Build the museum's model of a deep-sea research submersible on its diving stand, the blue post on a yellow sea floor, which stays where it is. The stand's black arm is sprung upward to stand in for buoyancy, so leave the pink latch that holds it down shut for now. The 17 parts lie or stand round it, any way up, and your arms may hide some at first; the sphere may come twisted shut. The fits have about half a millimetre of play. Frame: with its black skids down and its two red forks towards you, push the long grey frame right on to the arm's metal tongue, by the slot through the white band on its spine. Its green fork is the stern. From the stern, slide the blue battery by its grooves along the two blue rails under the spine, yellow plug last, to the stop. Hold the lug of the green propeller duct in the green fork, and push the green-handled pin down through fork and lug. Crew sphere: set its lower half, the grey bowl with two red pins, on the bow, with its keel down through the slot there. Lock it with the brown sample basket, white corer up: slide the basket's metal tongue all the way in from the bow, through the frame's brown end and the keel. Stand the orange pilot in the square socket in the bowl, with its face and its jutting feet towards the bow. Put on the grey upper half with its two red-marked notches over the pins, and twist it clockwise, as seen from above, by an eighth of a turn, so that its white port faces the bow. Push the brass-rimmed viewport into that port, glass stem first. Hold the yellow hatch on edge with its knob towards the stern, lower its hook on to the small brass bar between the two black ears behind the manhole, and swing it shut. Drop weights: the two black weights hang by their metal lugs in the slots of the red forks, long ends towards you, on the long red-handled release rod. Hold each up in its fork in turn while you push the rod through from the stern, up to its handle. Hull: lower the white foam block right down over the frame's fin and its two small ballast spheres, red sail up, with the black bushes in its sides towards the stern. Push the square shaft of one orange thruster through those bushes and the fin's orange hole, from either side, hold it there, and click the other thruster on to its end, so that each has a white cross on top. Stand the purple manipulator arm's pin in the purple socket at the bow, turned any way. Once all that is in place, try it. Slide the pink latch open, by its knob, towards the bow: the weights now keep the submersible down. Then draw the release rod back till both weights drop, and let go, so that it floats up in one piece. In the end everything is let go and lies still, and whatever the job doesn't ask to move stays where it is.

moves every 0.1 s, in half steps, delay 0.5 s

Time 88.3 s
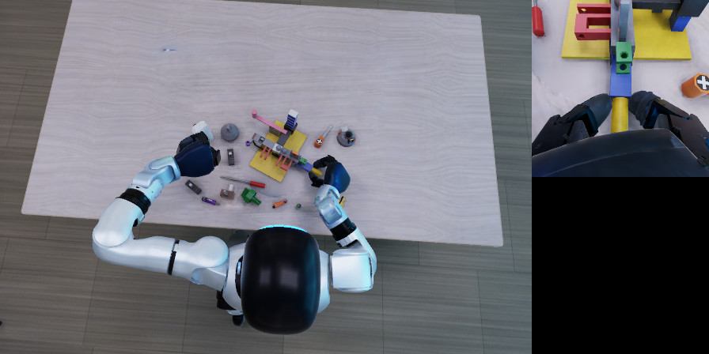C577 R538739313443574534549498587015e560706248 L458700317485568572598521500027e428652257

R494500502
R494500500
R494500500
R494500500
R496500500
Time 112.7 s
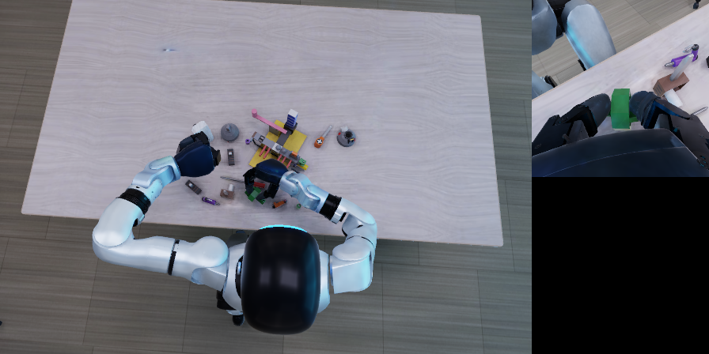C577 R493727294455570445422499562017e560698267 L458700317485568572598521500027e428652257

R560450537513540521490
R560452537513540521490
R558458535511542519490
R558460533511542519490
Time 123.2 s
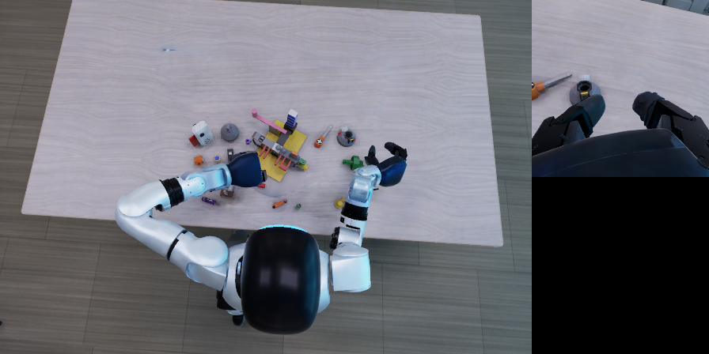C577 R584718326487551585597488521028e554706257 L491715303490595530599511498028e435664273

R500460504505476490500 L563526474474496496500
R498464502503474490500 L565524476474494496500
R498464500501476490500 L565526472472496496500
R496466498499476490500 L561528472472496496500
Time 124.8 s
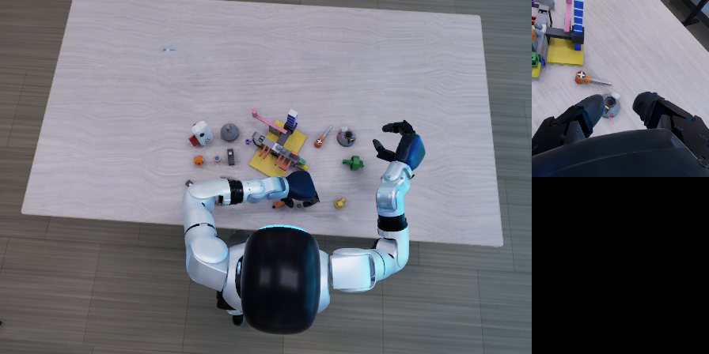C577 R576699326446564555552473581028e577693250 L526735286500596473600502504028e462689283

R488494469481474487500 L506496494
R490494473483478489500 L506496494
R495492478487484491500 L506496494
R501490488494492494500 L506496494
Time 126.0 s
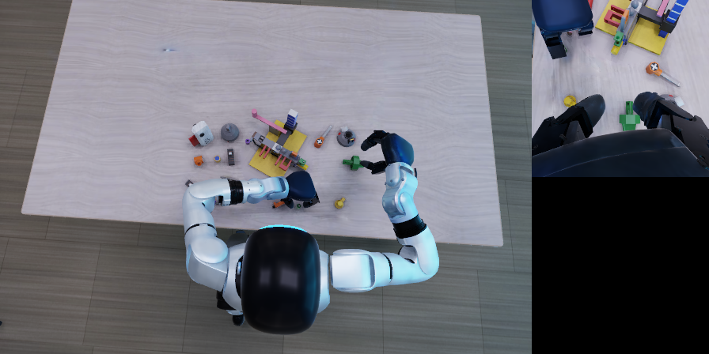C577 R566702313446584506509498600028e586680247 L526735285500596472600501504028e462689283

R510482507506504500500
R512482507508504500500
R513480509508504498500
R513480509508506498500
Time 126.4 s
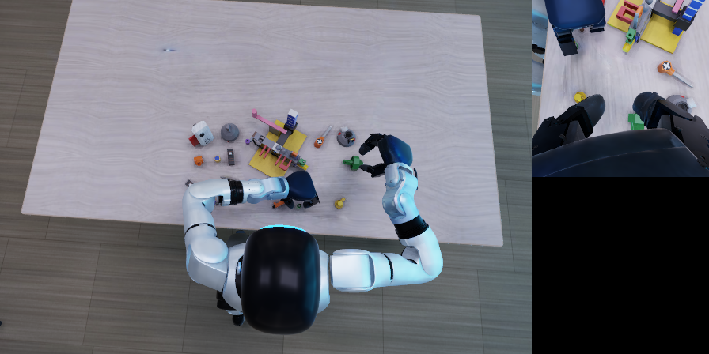C577 R565703311448585499504504600028e586678246 L526735285500596472600501504028e462689283

R513480509508506498500
R513482509508506498500
R513482509508504498500
R515482509508504498500
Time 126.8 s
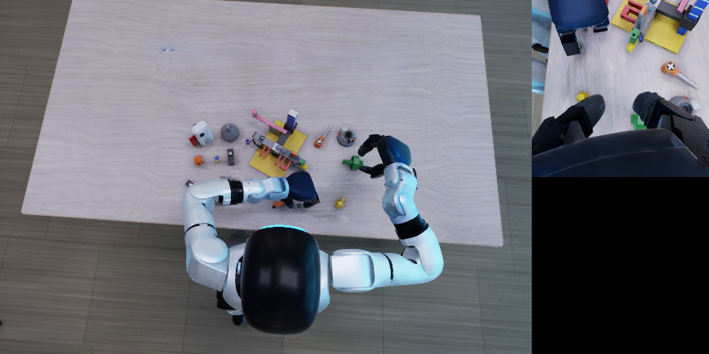C577 R565703310448585498504504600028e586678246 L527735285500596472600501503028e462689283

R515482509508506498500
R515482509508506498500
R515482509508506498500
R515482509508506498500
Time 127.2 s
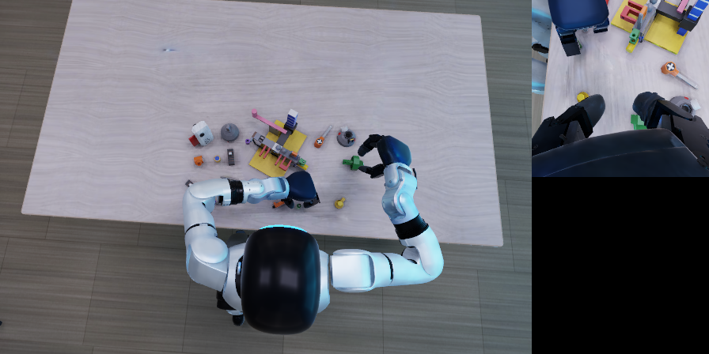C577 R564703310448585498504504600028e586678246 L527735285500596472600501503028e462689283

R515482509508506498500
R515482509508506498500
R515482509508506498500
R515482509508506498500
R512484507506504498500
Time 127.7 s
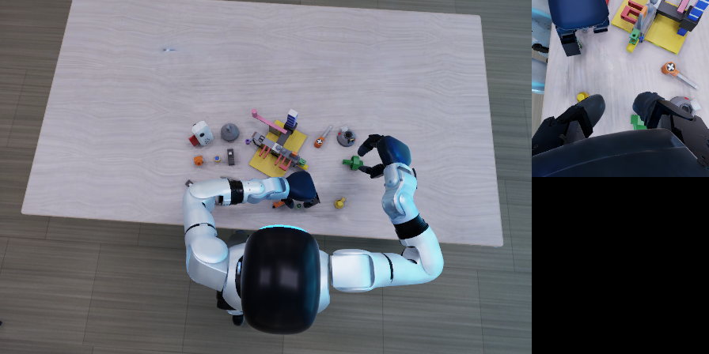C577 R564703310448585498504504600028e586678246 L527735285500596472600501503028e462689283

R508490506
R506496504
R504498502
R504496502
R502496502
R502496502
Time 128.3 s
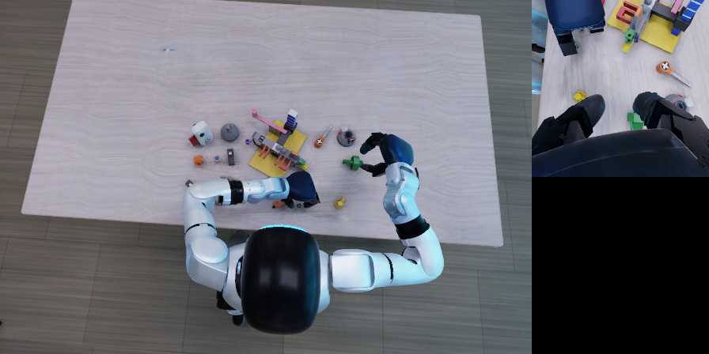C577 R566701311448586501505502600028e586678246 L527735285500596472600501503028e462689283

R502496502 L500508498
R502496502 L500516496502498500500
R502496502 L500520496
L496522498
L496520498
L496520498
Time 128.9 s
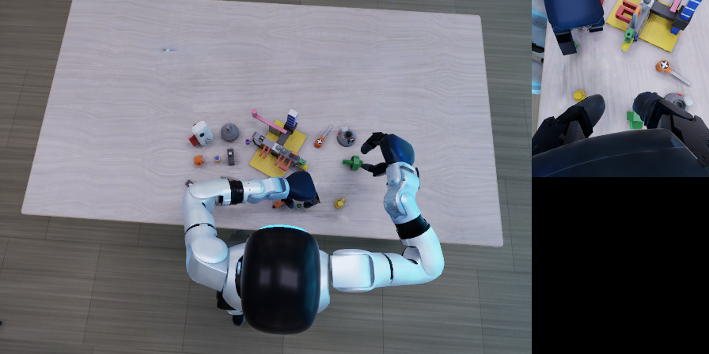C577 R566701311448586501506502600028e586678246 L527735285500596472600501503028e462689283

L498518496
L498518496
L496514498
L496510498
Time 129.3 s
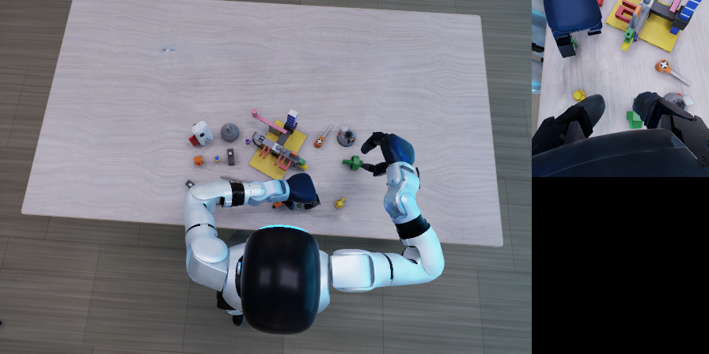C577 R566701312449586502506501600028e586678246 L527737284501596473600500504028e463691282

L496506500
L496506500
L496506500
L498504500
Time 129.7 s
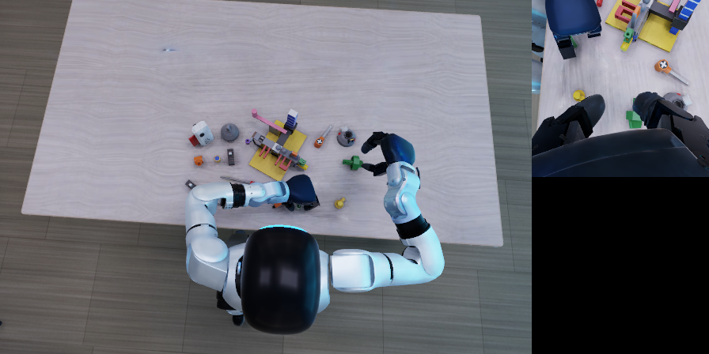C577 R566700312449586502506501600028e586677246 L527739284501596473600500504028e463691282

L498504498
L498504498
L496504498
L496504498
L496504498
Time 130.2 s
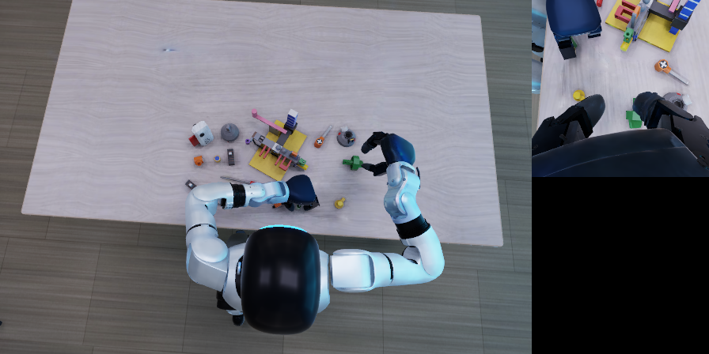C577 R566700312449586502506501600028e586677246 L527740283501596473600501504028e463692281

L498504498
L498504498
L496504498
L496504498
L496504498
L498504498
L498504498
L498504500
L496504500
L496504500
L496504500
L498504500
L498504500
L496504500
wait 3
L498504500
L498502500498500500471
L498502500498500500471
L500500500498498500481
L500500502500498500492
L500500502500498500492
L500500502500498500492
hold
hold
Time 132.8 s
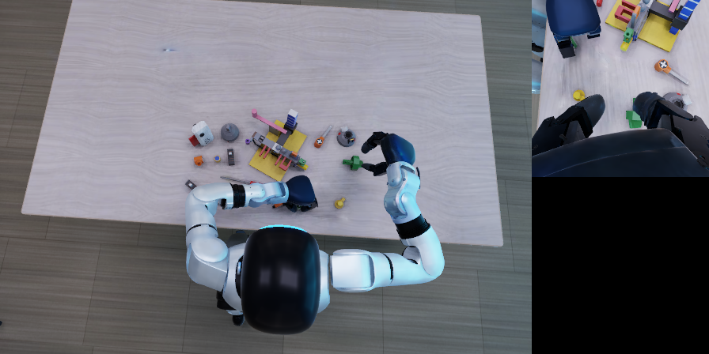C577 R566700312449586502506501600028e586677246 L527740283500596473600501503012e463692281

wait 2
L500486500
L500472500
L510454501498504500492
L518444507
L533464514500508500492
L543486514500510498492
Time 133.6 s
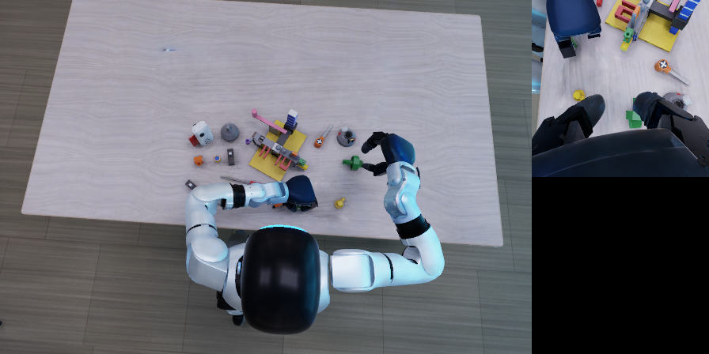C577 R566700312449586502506501600028e586677246 L527740283500596473600501505012e463691282

L541502516500510500492
L531506518498506500492
L523504517498504500492
L513508513
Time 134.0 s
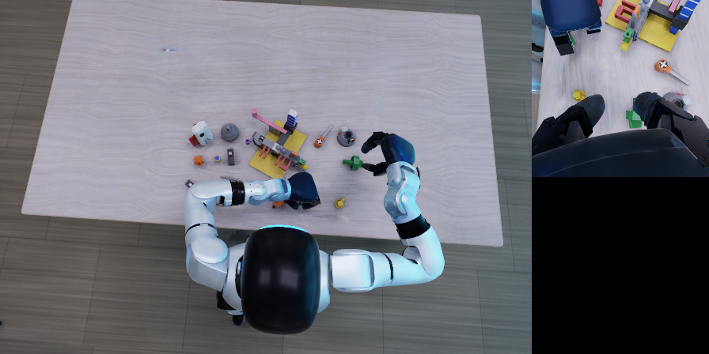C577 R566700312449586502506501600028e586677246 L529733285499596473600501502012e465689283

L509510510500502500492
L508512506
L508514504
L506514506502502500492
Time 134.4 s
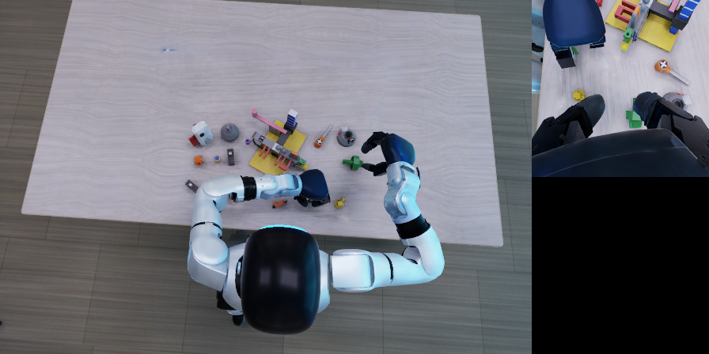C577 R566700312449586502506501600028e586677246 L536734286498596473600501496012e471689285

L506514506
L502510504
L500504504
hold
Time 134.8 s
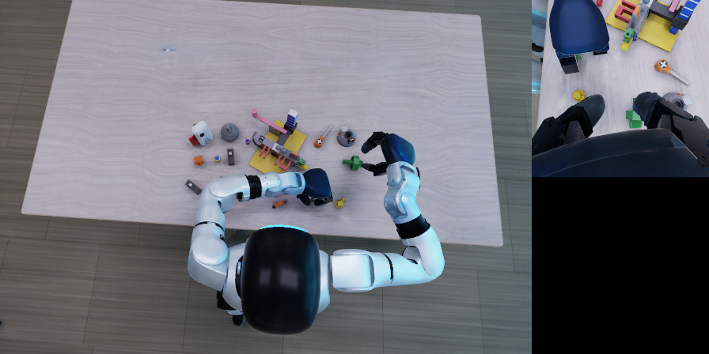C577 R566700312449586502506501600028e586677246 L537736287498596473600501496012e474689284

hold
hold
hold
L500504502500502500492
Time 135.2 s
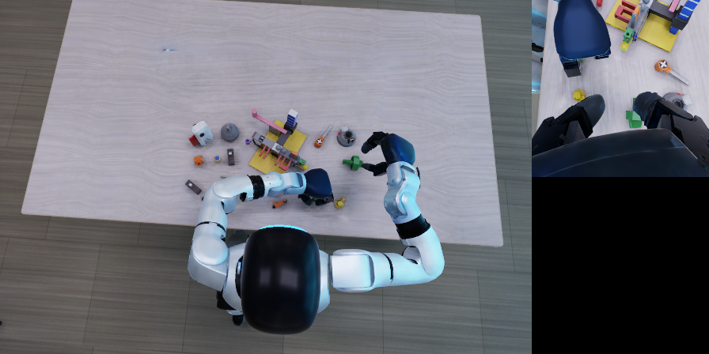C577 R566700312449586502506501600028e586677246 L538738288498596473600501496011e476689284

L500508502500504500492
L500510502
L500510500502504502492
L500510500
L502510500
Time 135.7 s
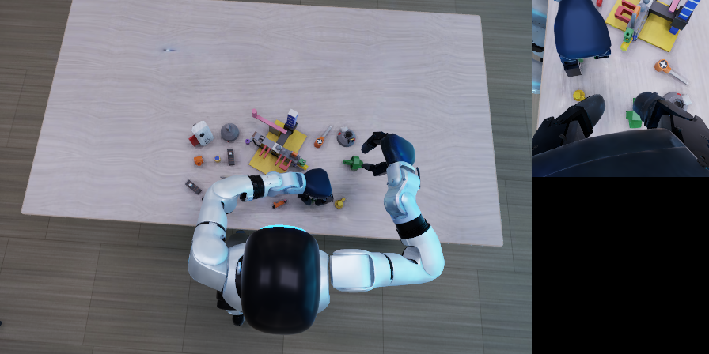C577 R566700312449586502506501600028e586677246 L538738288498596473600501495011e476689284

L500510500
L500510500
L500508498
L500500500500500500492
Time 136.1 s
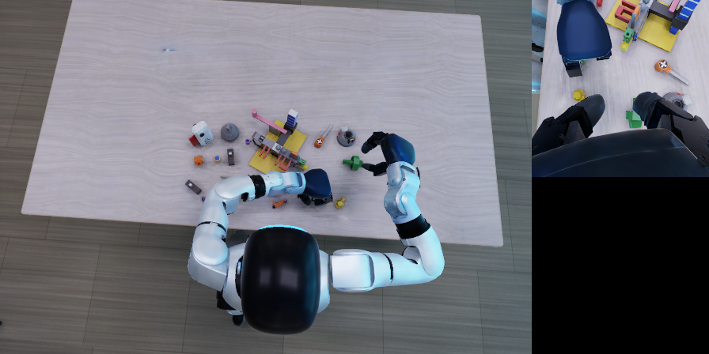C577 R566700312449586502506501600028e586677246 L538740288497596473600502494011e477690284

L500500500
hold
hold
L500500500500500500522
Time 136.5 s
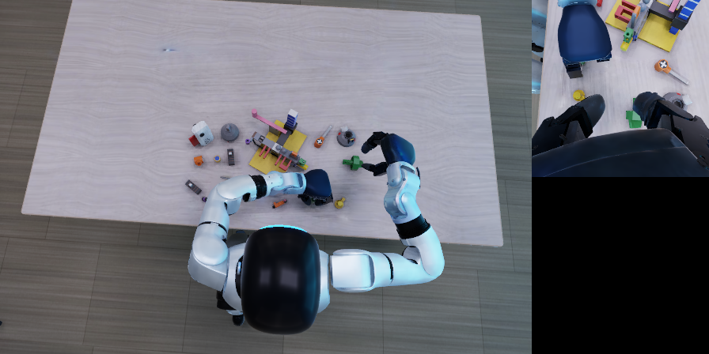C577 R566700312449586502506501600028e586677246 L538740288498596473600500493011e478690283

L500500500500500500522
L500500500500500500518
L498502500500500500512
L500502500500500500509
